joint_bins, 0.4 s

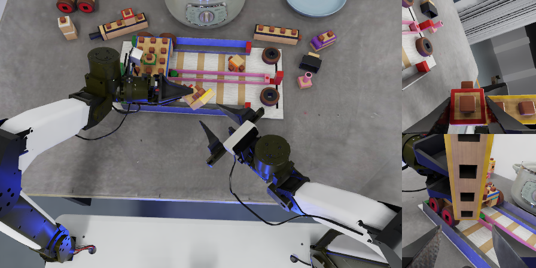R joints 42 79 21 50 -1 -6, 286 -36 147, 70 70 -17, 72 -69 11, 49. L joints -20 101 53 24 63 -47, 336 20 160, 7 -98 -18, -32 -20 93, 31. Camera -2 -28 795, 35 2 -94, 3 -100 -1

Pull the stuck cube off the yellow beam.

126 145 139 135 125 128 143 128 128 128 128 128 128 0
